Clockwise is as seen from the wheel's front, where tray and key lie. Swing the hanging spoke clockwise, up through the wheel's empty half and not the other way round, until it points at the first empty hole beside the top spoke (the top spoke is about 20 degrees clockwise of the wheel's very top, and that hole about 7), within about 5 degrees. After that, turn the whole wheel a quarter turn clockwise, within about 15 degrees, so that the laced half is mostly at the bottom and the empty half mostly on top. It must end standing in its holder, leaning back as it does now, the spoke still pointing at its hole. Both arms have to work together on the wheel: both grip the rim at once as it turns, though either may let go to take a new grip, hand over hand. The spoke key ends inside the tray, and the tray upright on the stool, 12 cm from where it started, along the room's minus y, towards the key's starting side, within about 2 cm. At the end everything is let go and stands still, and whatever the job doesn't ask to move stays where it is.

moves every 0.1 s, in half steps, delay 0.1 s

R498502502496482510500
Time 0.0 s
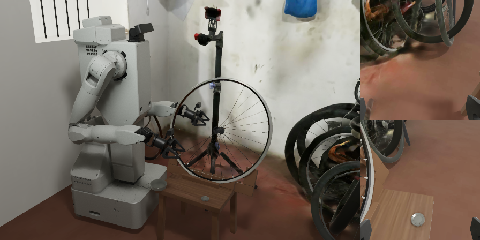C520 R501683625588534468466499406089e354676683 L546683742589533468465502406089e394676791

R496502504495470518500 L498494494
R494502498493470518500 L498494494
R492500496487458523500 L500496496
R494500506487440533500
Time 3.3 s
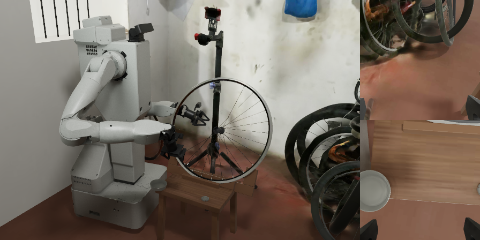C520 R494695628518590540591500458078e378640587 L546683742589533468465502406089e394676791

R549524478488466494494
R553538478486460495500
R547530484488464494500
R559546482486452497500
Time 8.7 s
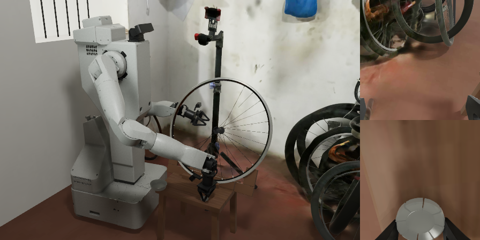C520 R532744615493600506561500579040e437646601 L546683742589533468465502406089e394676791

R464418507
R438426514
R421440525e430466443
R397472538e420476453
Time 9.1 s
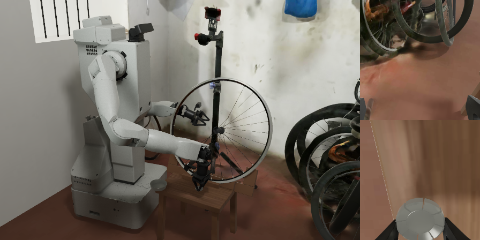C520 R524731620494600506561499579040e427642593 L546683742589533468465502406089e394676791

R380498545496498500500
R376510549
R376510553
R382506550
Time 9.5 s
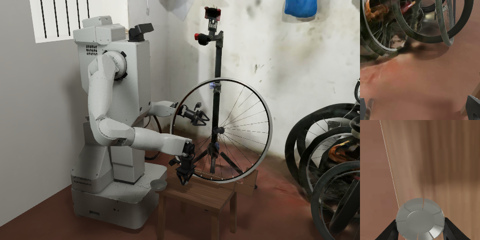C520 R502730630494600505561500579040e412639586 L546683742589533468465502406089e394676791

R384504548498500498500
R388502546
R386504546
R405506540e440498498
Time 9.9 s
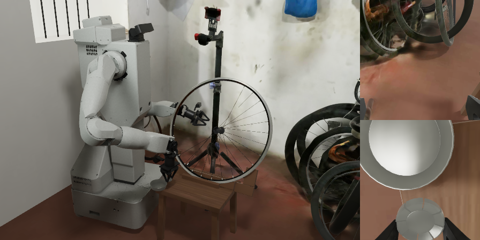C520 R481731640496600504561500579040e398638583 L546683742589533468465502406089e394676791

R425504533e452502502
R461500515
R486498501
R504494494
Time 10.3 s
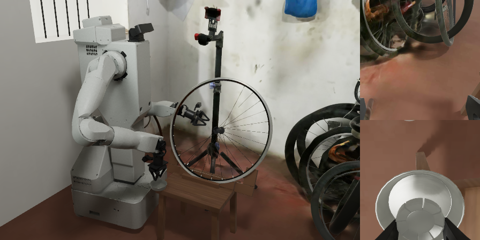C520 R467733647494600505560500580040e390637583 L546683742589533468465502406089e394676791

R508494494
R506496494
R504496496
hold
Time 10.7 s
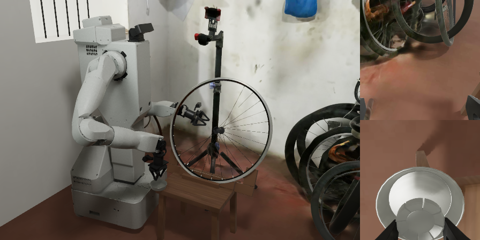C520 R467732646494600504561500580040e390637583 L546683742589533468465502406089e394676791

hold
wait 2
R502518498496502494490
R504532498492502492490
R500538502494500492490
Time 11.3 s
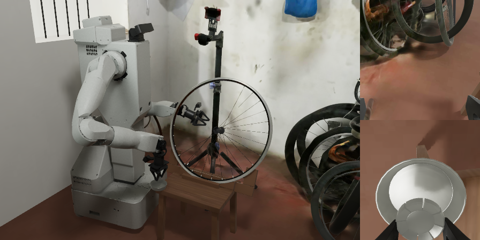C520 R469733645498600501561501579040e390637583 L546683742589533468465502406089e394676791

R492532508
R492524508
R496522504
R498522502
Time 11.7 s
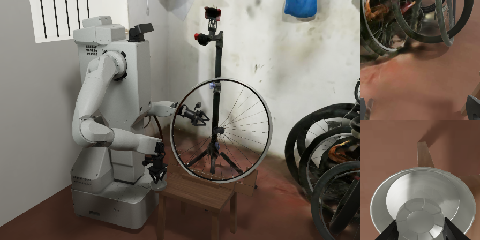C520 R468738645500600499561501579039e390639585 L546683742589533468465502406089e394676791

R498520504
R498518504
R498516504
R494518506
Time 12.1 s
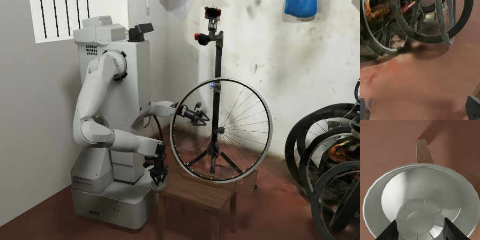C520 R469740644501600499561501579039e390640585 L546683742589533468465502406089e394676791

R494514506500500500514
R496508506500500500512
R496504504502500502509
R496504504
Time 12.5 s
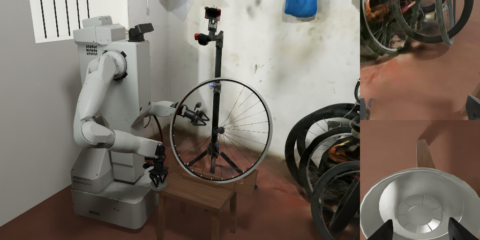C520 R469742645501600498561501579050e391641586 L546683742589533468465502406089e394676791

R496504502
R496504502
R498502504
R498502504
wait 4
R512500492
R523498485
R541496474
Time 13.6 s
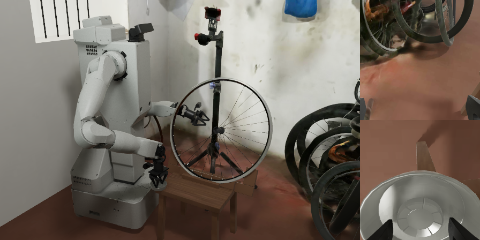C520 R469743645499600499561501579050e391641586 L546683742589533468465502406089e394676791

R555492468
R571492459
R572494455
R500500500500500500500
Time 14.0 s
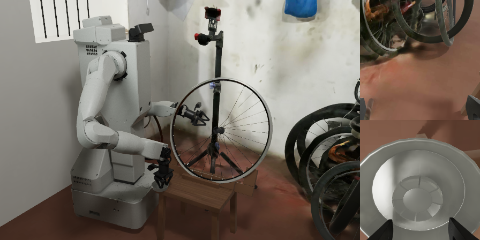C520 R477742640498600501561501579050e395642586 L546683742589533468465502406089e394676791

R500500500
hold
hold
R502498496
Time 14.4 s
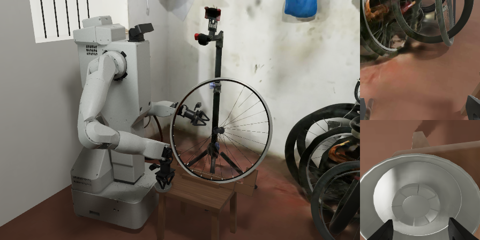C520 R478742640499600501561500579049e396642587 L546683742589533468465502406089e394676791

R502498496
hold
R508500494
R514500491500502496500
R516500487
R516498489
R521498485
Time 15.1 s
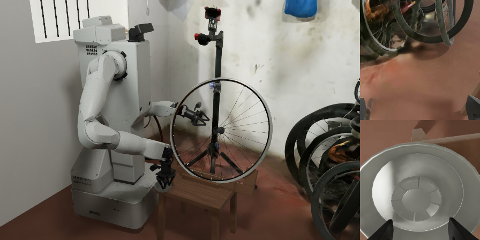C520 R479742639500600501561499579049e396642587 L546683742589533468465502406089e394676791

R529496483
R541498470
R549496470
R555496466
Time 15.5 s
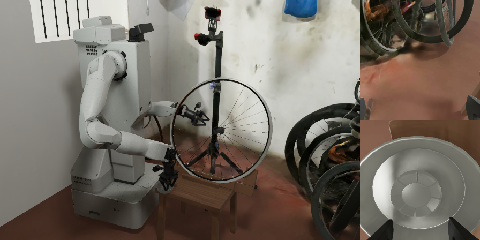C520 R484742635499600501561500579049e398642587 L546683742589533468465502406089e394676791

R559496462
R555498462
R549500464
R537498475
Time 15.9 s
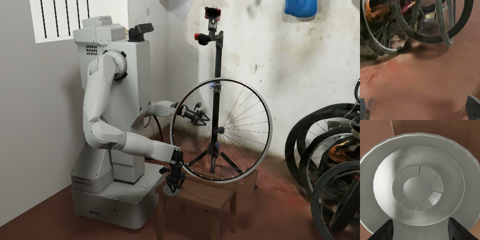C520 R494742628499600501562500579049e404643587 L546683742589533468465502406089e394676791

R529498485
R516500491
R508500498
hold
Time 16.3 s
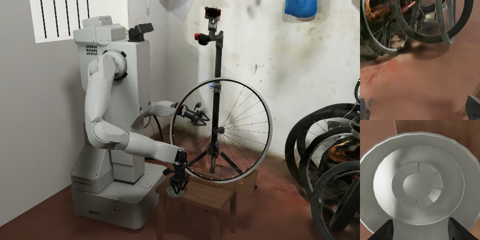C520 R498742625499600501562500579049e406643588 L546683742589533468465502406089e394676791

hold
R500480502
R496458504
R494426506500498498500
R494404506
R515398519505484484496
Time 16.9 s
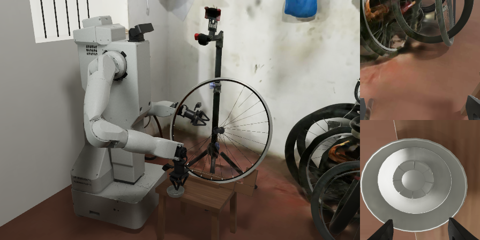C520 R498733627500600501561499580049e405640586 L546683742589533468465502406089e394676791

R535400539513472469500
R548408554519462463492
R552416558521458461494
R556420558520456459491
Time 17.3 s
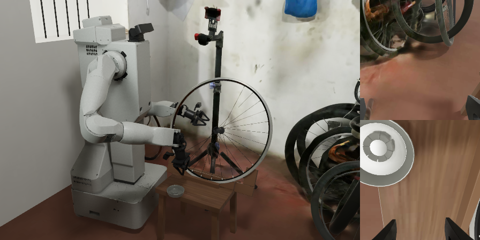C520 R506714636520597514541479589042e402633581 L546683742589533468465502406089e394676791

R554420558520458459494
R554420554520460459492
R556420558520458459495
R556420556518458459491
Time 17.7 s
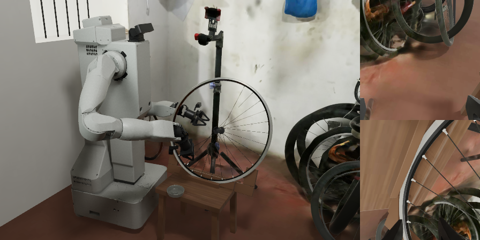C520 R517700647538586535509459591032e401631579 L546683742589533468465502406089e394676791

R558420558520458457494
R562424566520460459492
R567430570520462459500
R567446580519468465500
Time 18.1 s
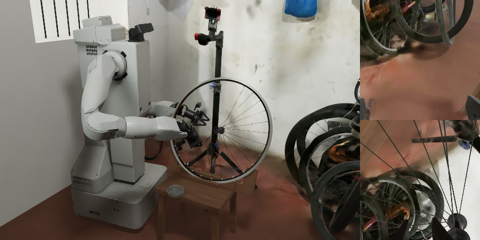C520 R529682660546563562463450578019e407631580 L546683742589533468465502406089e394676791

R561464586515474471500
R547484574509482480500
R534490561507486486500
R517496533504494494500
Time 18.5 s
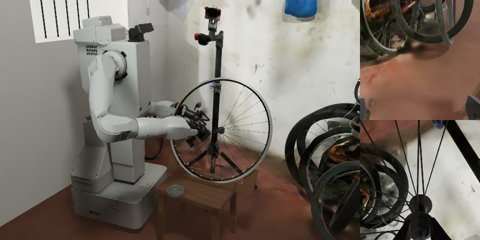C520 R540676675545548575442452565018e419635585 L546683742589533468465502406089e394676791

R506500508
R502498496
R502498496
hold
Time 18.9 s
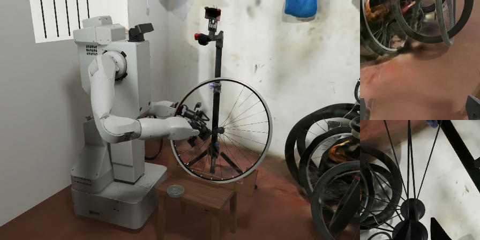C520 R541676679544547577440452564018e421637587 L546683742589533468465502406089e394676791

hold
R504502506
R508502512
R511504514
R508502512
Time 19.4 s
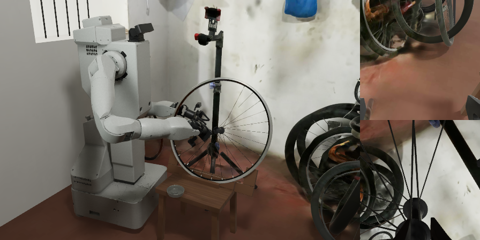C520 R542677678545547576440452565018e422637587 L546683742589533468465502406089e394676791

R506502512
R508504512
R509506514
R507504514
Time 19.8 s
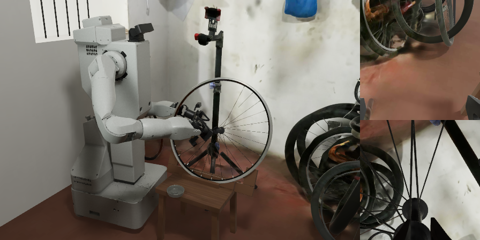C520 R543677680545547576440452565018e423638588 L546683742589533468465502406089e394676791

R502504510
R502502504
hold
hold
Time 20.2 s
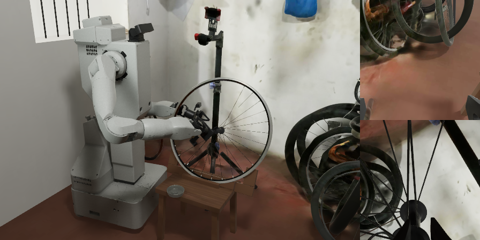C520 R544677682545547576440452564018e424638589 L546683742589533468465502406089e394676791

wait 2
R500502502498500500500
R498504504
R496504506
R496504508
R498504506
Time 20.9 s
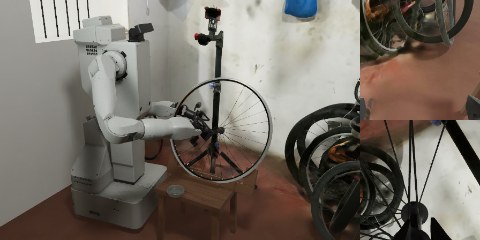C520 R544678682545547576441452565018e425638589 L546683742589533468465502406089e394676791

R498502504
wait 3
R498502502
R496500506
R496500506
